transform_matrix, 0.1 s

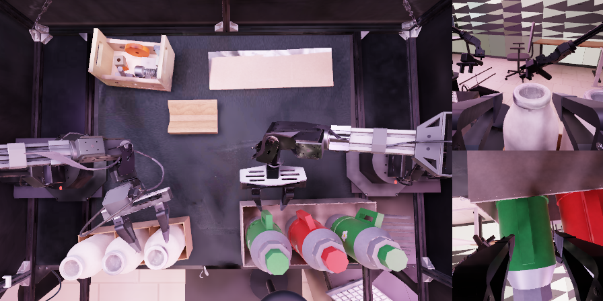R -108 -112 163, -74 -5 -67, 1 -100 5, 43. L -175 168 239, -95 -30 -2, -30 95 1, 57. Camera -13 -3 857, 7 0 -100, -2 -100 0
right matrix: 0.667 0.014 -0.744 -0.108 -0.029 -0.999 -0.045 -0.112 -0.744 0.052 -0.666 0.163; gripper: 0.043
left matrix: -0.013 -0.301 -0.954 -0.175 -0.016 0.954 -0.301 0.168 1.000 0.012 -0.017 0.239; gripper: 0.057

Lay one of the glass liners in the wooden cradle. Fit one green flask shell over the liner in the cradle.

right matrix: 0.648 0.014 -0.762 -0.108 -0.002 -1.000 -0.020 -0.104 -0.762 0.015 -0.648 0.173; gripper: 0.042
left matrix: -0.005 -0.277 -0.961 -0.178 -0.010 0.961 -0.277 0.168 1.000 0.008 -0.007 0.241
